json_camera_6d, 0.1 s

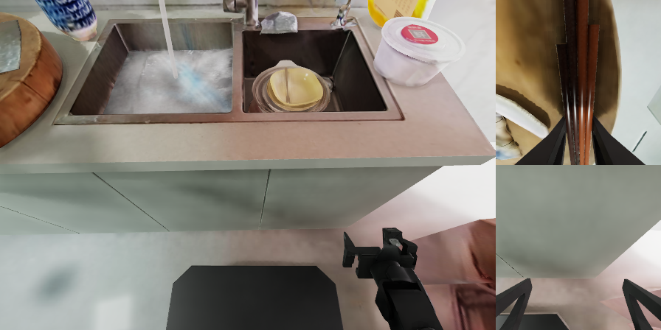R 293 176 539, 9 -45 89, 99 -6 -13, 99. L -662 -27 349, -3 39 92, 22 90 -37, 26. Base. Camera 377, 0 -50 -87
{"right": {"position": [0.293, 0.176, 0.539], "rotation": [-0.110, -0.889, -0.444, 0.990, -0.059, -0.127], "gripper": 0.099}, "left": {"position": [-0.662, -0.027, 0.349], "rotation": [0.974, -0.193, 0.116, 0.223, 0.900, -0.375], "gripper": 0.026}, "base": [0.000, 0.000, 0.000]}

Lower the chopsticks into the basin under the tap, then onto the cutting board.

{"right": {"position": [0.293, 0.176, 0.539], "rotation": [-0.110, -0.889, -0.444, 0.990, -0.059, -0.127], "gripper": 0.099}, "left": {"position": [-0.658, -0.033, 0.351], "rotation": [0.976, -0.186, 0.110, 0.214, 0.901, -0.377], "gripper": 0.000}, "base": [0.000, 0.000, 0.000]}
